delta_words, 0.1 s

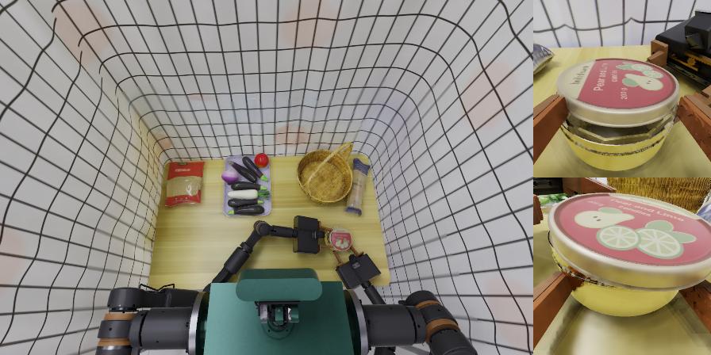R 308 1136 180, -42 21 88, 90 0 43, 63. L 247 1100 220, 95 30 -6, -7 1 -100, 62. Camera 1155, -1 91 41, 100 1 0

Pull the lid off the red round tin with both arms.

R right 4 near 2 tipaway 0 open 9 L near 1 tipaway 0 close 1
